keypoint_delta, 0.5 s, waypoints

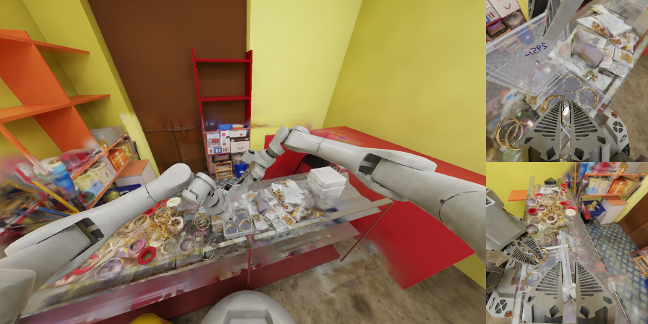R -20 496 538, -59 81 2, -5 -6 100, 31. L -59 599 417, 22 92 33, 84 0 -55, 20. Base. Camera 671, 0 54 84, 100 0 0

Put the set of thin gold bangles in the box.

R500500500500500505501500496 L513495514492498512512498498 B500500499
